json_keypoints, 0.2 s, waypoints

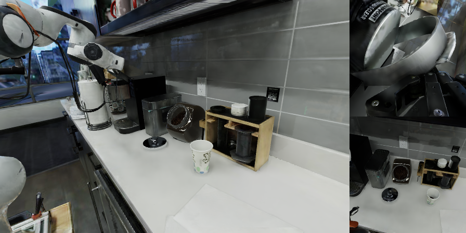R 537 634 404, 49 84 -22, -27 39 88, 0. Camera 228 -463 445, 51 79 -34, 83 -56 -6
{"arm": {"points": [478.3, 532.5, 431.1, 539.9, 629.6, 395.6, 534.5, 637.4, 413.3]}}

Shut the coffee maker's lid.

{"arm": {"points": [472.0, 497.0, 446.1, 530.9, 594.5, 407.1, 525.8, 602.6, 424.7]}}
